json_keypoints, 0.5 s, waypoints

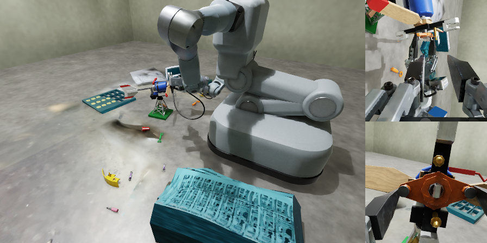R 411 -33 254, 87 48 10, 45 -87 20, 83. L 289 124 350, 66 -66 -36, 19 -31 93, 26. Camera -277 1069 770, 41 -73 -54, -87 -49 1
{"right": {"points": [306.4, -90.4, 242.3, 387.8, 11.6, 243.7, 434.4, -77.6, 264.7]}, "left": {"points": [209.1, 202.8, 392.8, 293.0, 116.6, 371.5, 284.5, 131.1, 328.8]}}

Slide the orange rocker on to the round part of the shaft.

{"right": {"points": [317.5, -85.9, 239.3, 408.2, -1.7, 245.1, 436.2, -55.6, 257.7]}, "left": {"points": [209.2, 202.9, 392.9, 293.2, 116.7, 371.8, 284.6, 131.3, 328.7]}}
